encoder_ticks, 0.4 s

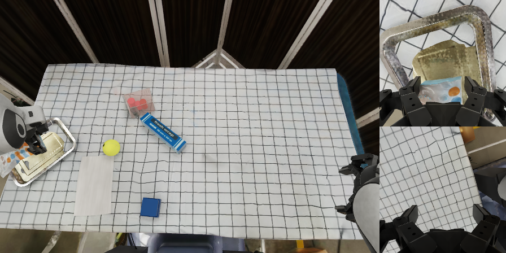R joints -12 -42 -10 -153 -7 111 46, 301 -382 307, 0 0 -100, -95 31 0, 85. L joints 21 25 12 -124 5 149 44, 464 572 54, -6 11 -99, -87 -49 0, 67. Camera 237 -11 849, 37 1 -93, 4 -100 0
1911,1573,1932,307,1967,3316,2567,85,2284,2330,2187,632,2100,3741,2543,67

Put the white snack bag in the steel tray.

1911,1573,1932,307,1967,3316,2567,85,2285,2333,2186,642,2095,3734,2551,27
